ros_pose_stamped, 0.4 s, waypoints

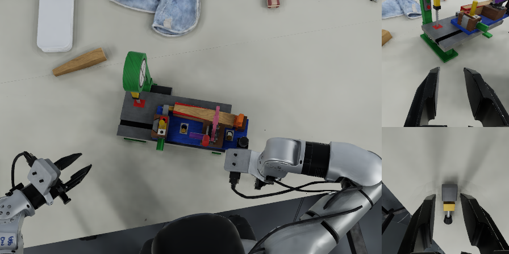R 170 -179 19, -1 -1 -100, 91 -42 0, 28. L 265 202 110, 47 -80 -36, -86 -52 2, 28. Camera 81 8 926, 25 -5 -97, -21 -98 0
right_pose: {position: {x: 0.1703, y: -0.1788, z: 0.0191}, orientation: {x: 0.842, y: 0.540, z: -0.007, w: 0.002}}
right_gripper: {position: 0.0279}
left_pose: {position: {x: 0.2650, y: 0.2018, z: 0.1099}, orientation: {x: 0.723, y: -0.400, z: 0.486, w: 0.286}}
left_gripper: {position: 0.0282}

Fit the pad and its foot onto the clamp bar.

right_pose: {position: {x: 0.1707, y: -0.1789, z: 0.0159}, orientation: {x: 0.841, y: 0.540, z: -0.005, w: 0.003}}
right_gripper: {position: 0.0000}
left_pose: {position: {x: 0.2652, y: 0.2017, z: 0.1099}, orientation: {x: 0.723, y: -0.400, z: 0.486, w: 0.286}}
left_gripper: {position: 0.0289}
